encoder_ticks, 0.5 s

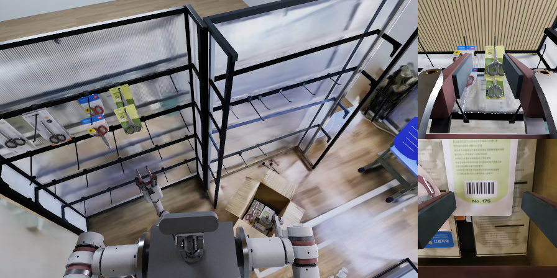R joints 109 -75 -95 -21 22 35 23, 321 -481 145, 10 -6 -99, -63 -77 -2, 76. L joints -76 -91 134 -102 -10 -78 66, 392 244 1000, 36 15 92, 36 -93 2, 39. Camera -124 -36 1995, 57 -4 -82, -5 -100 1
3283,1195,965,1806,2298,2449,2312,76,1188,1010,3572,884,1934,1159,2795,39

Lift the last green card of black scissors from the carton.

3293,1194,966,1826,2304,2441,2305,77,1191,1013,3573,884,1934,1159,2793,40
